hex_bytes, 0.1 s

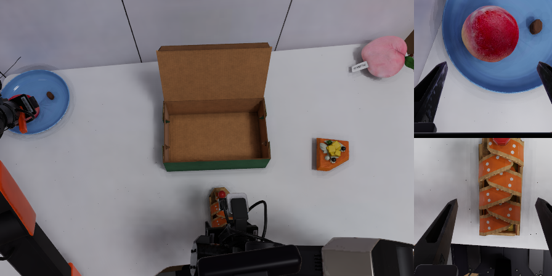R 40 792 80, -18 85 50, 98 17 7, 77. L -475 771 352, -28 84 46, 87 1 49, 92. Camera 870, 0 94 34, 100 0 0

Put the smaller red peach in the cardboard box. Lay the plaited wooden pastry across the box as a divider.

80080080080080080028E7FE8087F7800800800000
